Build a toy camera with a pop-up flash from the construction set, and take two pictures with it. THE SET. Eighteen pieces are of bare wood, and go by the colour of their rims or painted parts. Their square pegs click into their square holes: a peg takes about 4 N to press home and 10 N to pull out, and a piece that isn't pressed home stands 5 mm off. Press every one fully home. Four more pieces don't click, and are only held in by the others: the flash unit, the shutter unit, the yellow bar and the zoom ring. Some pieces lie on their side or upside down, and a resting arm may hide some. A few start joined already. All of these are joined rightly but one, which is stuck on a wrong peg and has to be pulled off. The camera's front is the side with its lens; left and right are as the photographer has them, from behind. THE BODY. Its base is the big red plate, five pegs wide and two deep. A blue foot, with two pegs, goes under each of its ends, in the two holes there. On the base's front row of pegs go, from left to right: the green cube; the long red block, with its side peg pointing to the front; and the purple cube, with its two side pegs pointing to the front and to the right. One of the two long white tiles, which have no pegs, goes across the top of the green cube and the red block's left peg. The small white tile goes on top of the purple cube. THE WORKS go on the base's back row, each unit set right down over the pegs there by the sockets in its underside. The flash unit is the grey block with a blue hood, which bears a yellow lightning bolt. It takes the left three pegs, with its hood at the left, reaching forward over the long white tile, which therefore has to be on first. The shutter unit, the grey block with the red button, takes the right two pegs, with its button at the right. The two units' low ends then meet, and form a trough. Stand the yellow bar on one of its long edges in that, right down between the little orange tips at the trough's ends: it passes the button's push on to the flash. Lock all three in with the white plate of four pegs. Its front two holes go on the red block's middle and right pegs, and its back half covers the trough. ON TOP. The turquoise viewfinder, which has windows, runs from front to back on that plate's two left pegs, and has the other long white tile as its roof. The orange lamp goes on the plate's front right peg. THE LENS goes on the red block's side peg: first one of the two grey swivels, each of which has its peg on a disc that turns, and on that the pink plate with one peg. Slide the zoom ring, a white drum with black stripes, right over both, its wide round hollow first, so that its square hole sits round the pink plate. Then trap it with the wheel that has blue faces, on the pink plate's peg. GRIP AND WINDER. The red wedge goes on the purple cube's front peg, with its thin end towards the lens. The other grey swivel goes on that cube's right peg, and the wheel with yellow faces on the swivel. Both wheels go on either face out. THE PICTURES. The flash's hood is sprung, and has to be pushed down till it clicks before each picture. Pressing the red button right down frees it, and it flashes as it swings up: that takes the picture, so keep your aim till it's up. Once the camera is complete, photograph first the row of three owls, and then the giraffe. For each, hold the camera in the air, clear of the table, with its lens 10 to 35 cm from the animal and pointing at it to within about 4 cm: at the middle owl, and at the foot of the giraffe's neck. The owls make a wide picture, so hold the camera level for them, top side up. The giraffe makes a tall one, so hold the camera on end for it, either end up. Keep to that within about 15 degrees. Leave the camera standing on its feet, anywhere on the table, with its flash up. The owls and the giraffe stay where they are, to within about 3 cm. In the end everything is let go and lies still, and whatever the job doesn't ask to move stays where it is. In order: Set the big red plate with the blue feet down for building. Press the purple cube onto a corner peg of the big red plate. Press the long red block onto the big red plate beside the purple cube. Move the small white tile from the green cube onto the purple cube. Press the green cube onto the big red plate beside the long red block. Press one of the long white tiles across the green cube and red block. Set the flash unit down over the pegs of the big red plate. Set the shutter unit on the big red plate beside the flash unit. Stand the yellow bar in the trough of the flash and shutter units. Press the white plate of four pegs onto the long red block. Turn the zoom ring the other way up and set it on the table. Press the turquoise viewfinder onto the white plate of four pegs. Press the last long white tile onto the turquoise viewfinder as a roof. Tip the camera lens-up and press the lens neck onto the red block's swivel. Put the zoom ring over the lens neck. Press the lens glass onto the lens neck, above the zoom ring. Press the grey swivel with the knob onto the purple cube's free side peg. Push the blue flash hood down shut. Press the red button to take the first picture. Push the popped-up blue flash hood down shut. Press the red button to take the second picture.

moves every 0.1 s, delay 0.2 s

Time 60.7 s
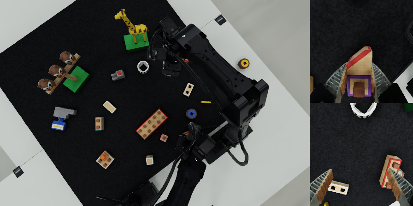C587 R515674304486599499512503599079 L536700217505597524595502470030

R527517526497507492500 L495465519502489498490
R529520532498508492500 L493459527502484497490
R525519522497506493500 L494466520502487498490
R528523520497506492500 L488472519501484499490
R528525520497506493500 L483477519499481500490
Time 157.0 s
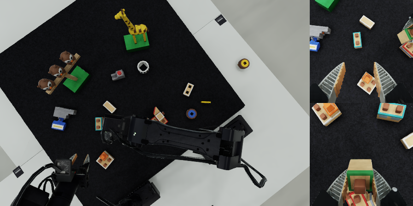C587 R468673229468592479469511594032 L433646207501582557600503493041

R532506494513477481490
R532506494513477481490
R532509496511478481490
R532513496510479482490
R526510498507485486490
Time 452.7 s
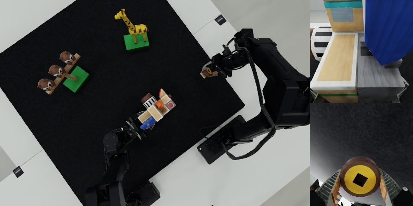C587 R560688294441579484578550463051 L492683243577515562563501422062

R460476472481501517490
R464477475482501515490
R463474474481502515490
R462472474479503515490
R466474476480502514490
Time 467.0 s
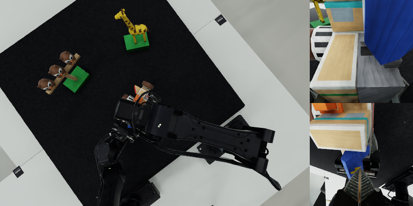C587 R482654238465592485582523448000 L475679243547529583587501450062

R482515512
R486517510
R488518509
R492518506
R495518505
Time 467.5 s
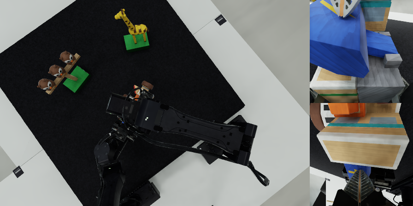C587 R475659242464592484583523449000 L475679243547529583587501451062

R499516504
R502514503
R503502502
R504491501
R504482501
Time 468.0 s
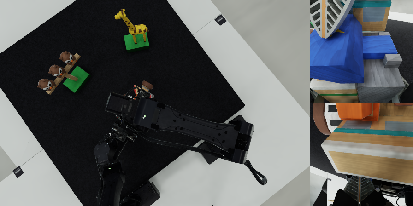C587 R473661243462591485582526449000 L475679243547529583587501451062

R505475500
R507484500498499497500
R509497499498499495500
R510507499497499494500
R509510499498499495500
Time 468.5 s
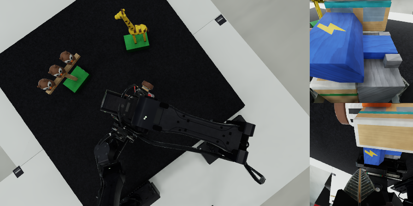C587 R471652243459590486581529449000 L475679243547529583587500451062

R507506500498499497500
R505504500
R505504500
R504503500
R503503500
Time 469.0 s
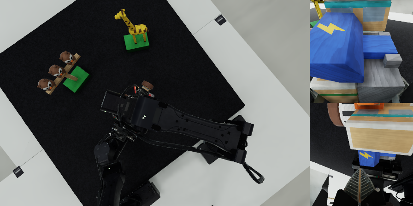C587 R472653243462591485582526449000 L475679243547529583587501450062

R502503499
R501502499
hold
hold
hold
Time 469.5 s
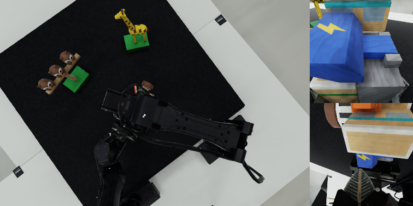C587 R473654243463591483583524450000 L475679243547529583587501450062

hold
R508488505504498496500
R517476510508496493500
R516474511508496493500
R529484513511495491500
R542498513512494487500
R543504512512494487500
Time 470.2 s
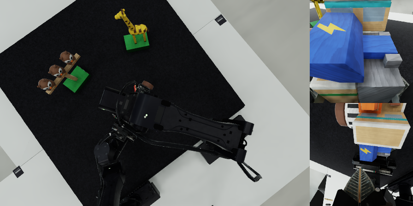C587 R476646245466593487585525454000 L475679243547529583587501450062

R546496513514493490500
R547490514516492493500
R544490514515492494500
R543494514515491493500
R543499515515491492500
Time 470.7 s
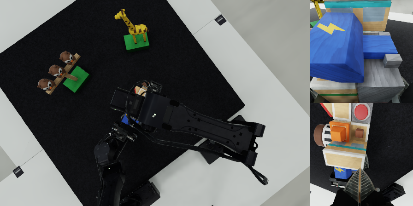C587 R491651248482598495592515464000 L475679243547529583587501450062

R542503514515491491500
R540505514514491492500 L496489500500498501490
R538508515514491493500 L493476501499496501490
R536511514514491494500 L490469502499494502490
R527519513512493496500 L488472502497493502490
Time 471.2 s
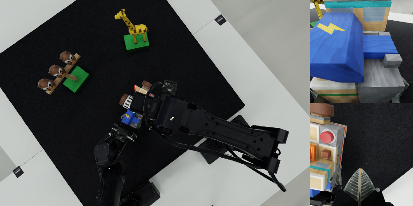C587 R508654250496600506597506476000 L475677243547528583587501450062

R518525512511494499500 L486485500494491501490
R511528511509496500500 L486499497490490499490
R496502513509499506500 L487510497489491499490
R483474515510500512500 L489514498490493499490
R476455515511502516500 L490512500492494499490
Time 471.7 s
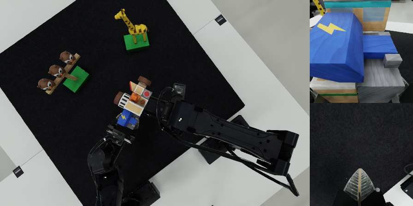C587 R520666251505599513599497484000 L474662243543525586588506454062

R474452514511504521540 L490510501494495499490
R476457512511506524540 L491506502496495500490
R478468510510507525540 L491504503497496500490
R477476509510508527540 L493504502498496500490
R478485508509508528540 L495503501
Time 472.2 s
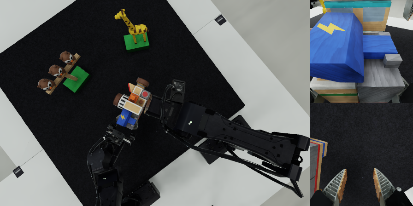C587 R513656255486597521597518483044 L473664243541530586590503456062

R476487507509509529523 L498504500
R473485507509508531508 L500504500
R472482507508508533500 L500503500
R473481507508508534500 L501503500
R474479506507508535500 L501502500
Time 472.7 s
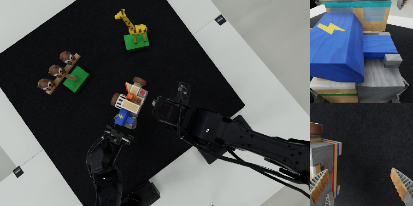C587 R510657255463588529587543478090 L471664243538531587591503459062

R476478505507507536500 L501502500
R477476504506507537500 L501502500
R479474503506506537500 L501502500
R480471502505505538500 L501502500
R483470501505505538500 L501502500
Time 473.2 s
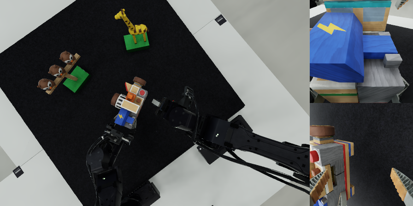C587 R507660255441572537568569474090 L471664243538531587591502459062

R485469500504504539500
R488467499504503539500
R490465499504503540500
R489463499504502541500
R488462500504501541500
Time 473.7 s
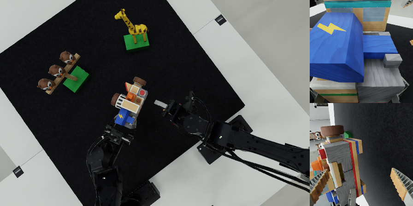C587 R506663254423548542541587473090 L471665243538532587591502459062

R481465504504500536500
R476467507503500531500
R475466509504500527500
R480468508504500523500
R485466507504500521500
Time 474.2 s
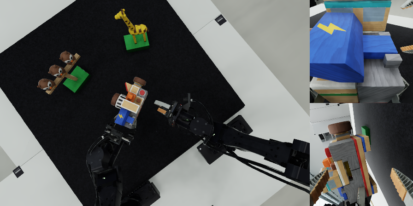C587 R502666254414526543515595473090 L471665243538532587591502459062

R488470506503500517500
R489476505503500514500
R490479505503500512500
R489480505502500511500
R489479506502500511500
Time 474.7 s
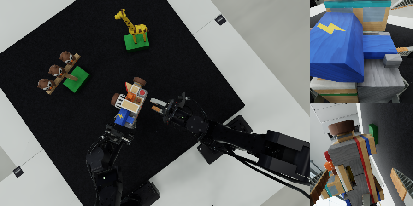C587 R498666256412517544506596474090 L471665243538531587591502459062

R489477505502501511500
R491476504503501510500
R492475503503500510500
R493475503503500510500
R493477503502500509500
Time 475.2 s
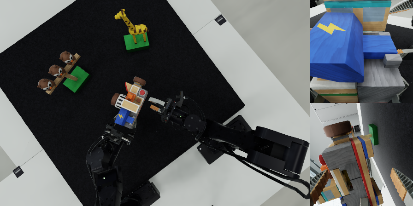C587 R496668257412516544505597474090 L471665243538531587591502459062

R494478502502500508500
R495481502502500507500
R498487501501500505500
R499493500500500503500
R500496500
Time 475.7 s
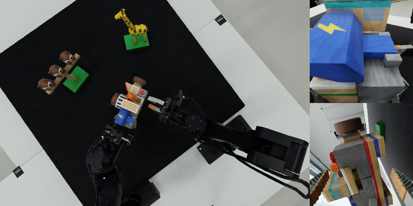C587 R494663258411510544499597476090 L471665243538531587591502459062

R500498500
hold
hold
R495500503500498500500
R491501506500496501500
R491503505500496500500
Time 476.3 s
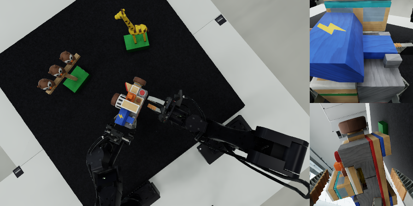C587 R494662258411508544497597476090 L471665243538531587591502459062

R491508503500497499500
R492508500500497499500
R491506501
R491505502
R493505502
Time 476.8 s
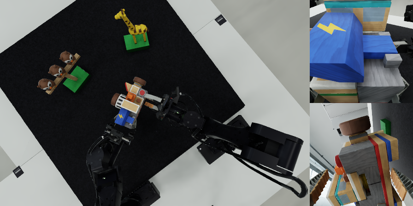C587 R491661260409506542496597476090 L471665243538531587591502459062

R493507503
R493508503
R492507504
R494507503 L502500499
R497507502 L503499499
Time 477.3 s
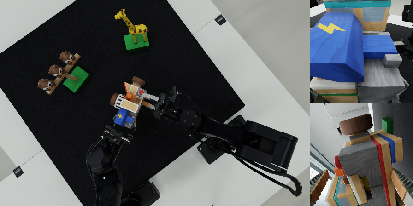C587 R488661261409505541495597476090 L470665243537532588592503461062

R498507502 L504499498
R498506502 L504499498
R498507502 L504500498
R498506502 L504500498
R499506502 L505499499
R500505501 L505499499
R500505501 L506498499500503499490
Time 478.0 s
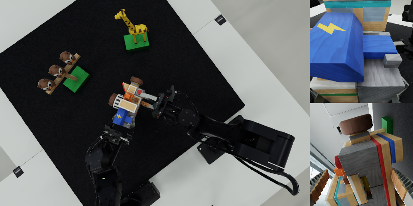C587 R487661261408505540495597476090 L469665243535532588592503462062

R500505501 L506498499500503499490
R500505501 L505498499
R500504501 L505498499500503499490
R501503501 L505498499501503499490
R501503501 L505497500
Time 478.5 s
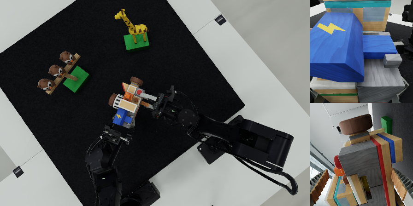C587 R487662261408505540495597476090 L469666243535532588592502462062

R501503501 L505497500
R501503501 L505498500
R501502501 L505497500
R501502501 L504497500
L504497500
L504497500
L504497500
L504496500
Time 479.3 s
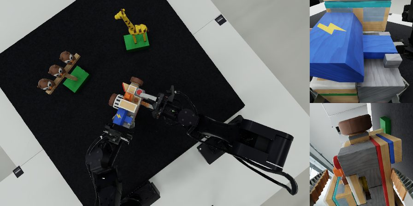C587 R487663261408506540496597476090 L469666243535533588592502462062

L504497500
L504497500
R500499501500501500481 L504496500
R500499501500501500481 L504497500
R500498501500501501490 L503498499
R500495501 L503501498
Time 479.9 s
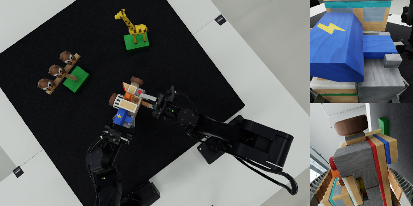C587 R487664261409508540498597475077 L469665243536531588592503461062

R500495500 L500502499
R500495500 L499502499
R500495500 L499502499
R500495500 L499502499
R500496500
R500496500
R500496500 L500502499
R500497500 L500502498
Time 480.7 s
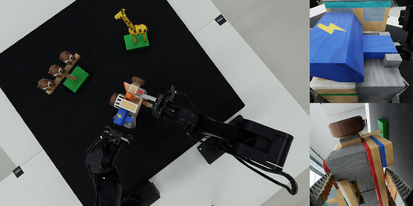C587 R487664261409508540498597476072 L470665243537530588592501460062

R500497500 L500503498
R500497500 L500503498
R500497500 L500503498
R500497500 L500503498
R500497500 L500503498
R500498500 L500503498
R500498500 L500503498
